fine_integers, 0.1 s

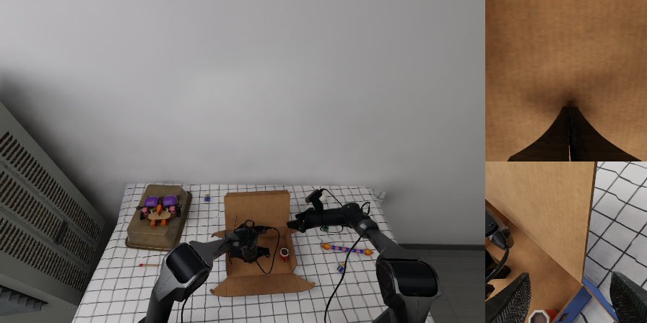R 370 -149 148, 28 67 -69, 69 -64 -34, 60. L 269 17 15, 2 -9 -100, 6 -99 9, 0. Camera -67 48 936, 69 1 -73, 1 -100 0
36956,-14937,14795,-23042,-8207,-7064,5998,26912,1689,1504,30526,957,293,0

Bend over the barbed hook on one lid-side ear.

35815,-15197,13149,-23917,-9871,-5633,5976,26437,2169,-814,30723,1062,25,0
